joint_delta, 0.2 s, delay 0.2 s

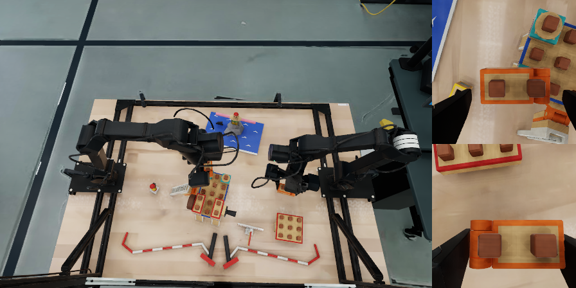R joints -5 77 45 -55 -24 -80, -47 -241 86, -41 8 -91, 26 97 -3, 63. L joints 0 104 102 -72 -2 -6, -1 62 208, 3 -26 -97, -100 -9 0, 77. Camera -307 13 1034, 42 1 -91, 2 -100 0

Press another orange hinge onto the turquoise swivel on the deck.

R508524554484526574459 L498495529467498495501
